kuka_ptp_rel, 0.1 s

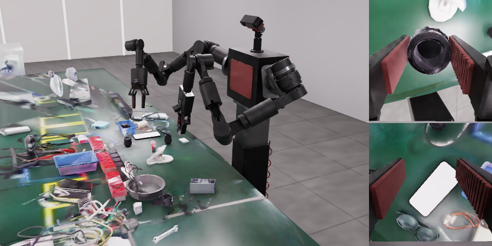R joints -71 51 125 -110 76 124 -6, 484 -338 199, 14 33 -93, 67 -72 -16, 56. L joints 23 86 -67 -101 -61 117 -88, 375 92 206, 1 -34 -94, 1 -94 34, 42. Camera 931 1679 846, -32 -88 -34, -94 34 0

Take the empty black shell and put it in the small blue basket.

R: PTP_REL {A1 1.04, A2 0.77, A3 0.15, A4 -0.61, A5 1.82, A6 -0.11, A7 -1.34}
R: GRIP(59.6)
L: PTP_REL {A1 -1.45, A2 0.70, A3 -0.54, A4 1.86, A5 0.10, A6 -1.44, A7 0.47}
L: GRIP(23.5)
